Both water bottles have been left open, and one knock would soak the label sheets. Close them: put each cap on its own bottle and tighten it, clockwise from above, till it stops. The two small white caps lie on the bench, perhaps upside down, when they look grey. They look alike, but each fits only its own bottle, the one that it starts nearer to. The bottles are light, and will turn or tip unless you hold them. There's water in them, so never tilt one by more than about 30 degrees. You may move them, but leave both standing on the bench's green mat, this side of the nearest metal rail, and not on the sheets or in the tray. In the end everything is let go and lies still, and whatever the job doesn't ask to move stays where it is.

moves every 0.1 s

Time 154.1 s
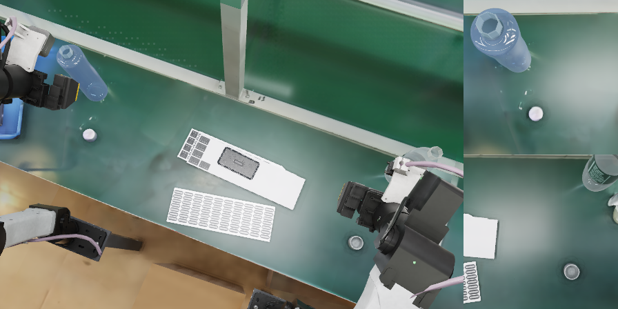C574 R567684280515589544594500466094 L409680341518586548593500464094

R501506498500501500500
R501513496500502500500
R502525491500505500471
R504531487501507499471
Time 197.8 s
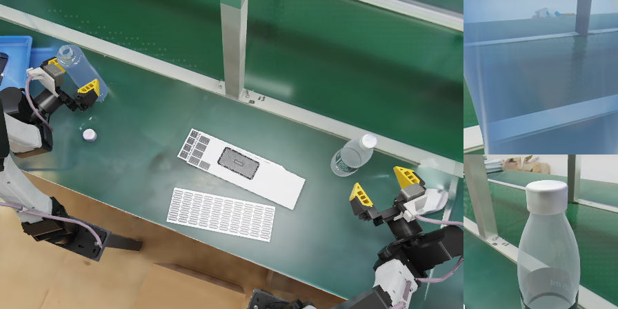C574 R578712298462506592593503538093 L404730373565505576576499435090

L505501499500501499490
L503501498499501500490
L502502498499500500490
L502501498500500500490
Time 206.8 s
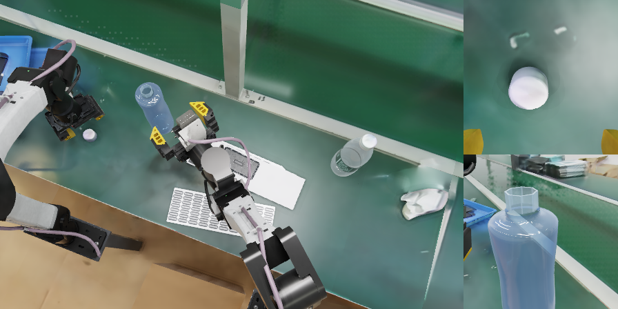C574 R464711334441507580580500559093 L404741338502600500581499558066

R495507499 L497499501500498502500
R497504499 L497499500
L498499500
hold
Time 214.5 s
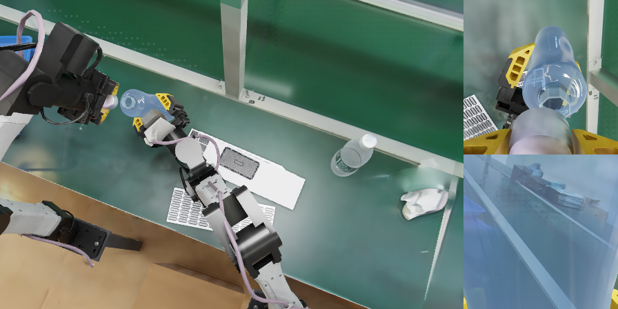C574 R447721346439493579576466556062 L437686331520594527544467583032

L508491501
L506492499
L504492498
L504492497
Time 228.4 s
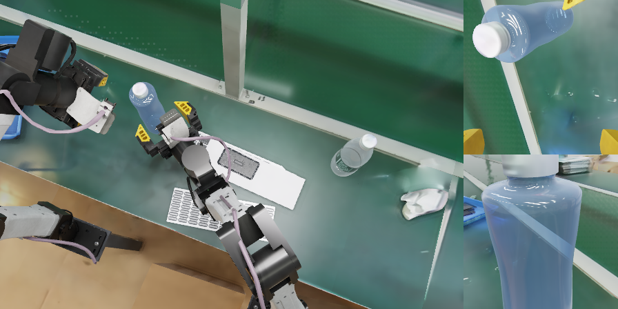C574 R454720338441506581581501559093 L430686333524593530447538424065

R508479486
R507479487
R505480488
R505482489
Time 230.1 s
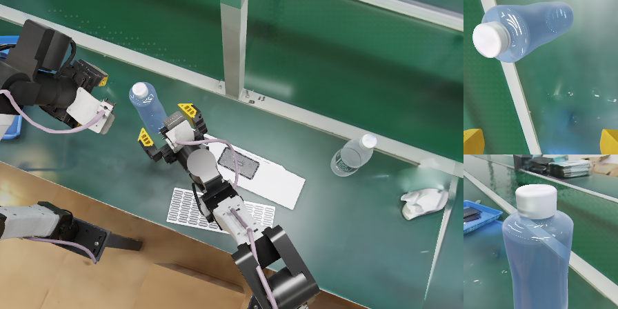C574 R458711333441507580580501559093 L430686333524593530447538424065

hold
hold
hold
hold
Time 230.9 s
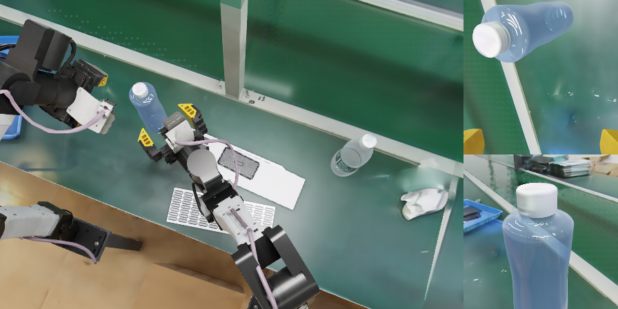C574 R458711333441507580580501559093 L430686333524593530447538424065

hold
hold
hold
hold
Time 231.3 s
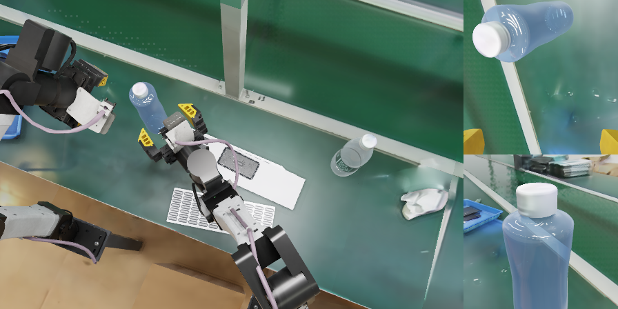C574 R458711333441507580580501559093 L430686333524593530447538424065

done
